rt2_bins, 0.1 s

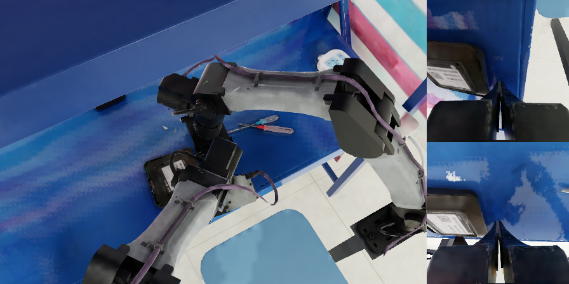R 308 -1 24, 2 11 -99, -13 -99 -11, 0. L 234 94 18, 21 -2 -98, -97 14 -21, 0. Camera 14 144 841, 37 -20 -91, -47 -88 0

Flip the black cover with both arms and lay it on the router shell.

0 128 130 127 128 128 128 255 128 128 128 128 128 128 255
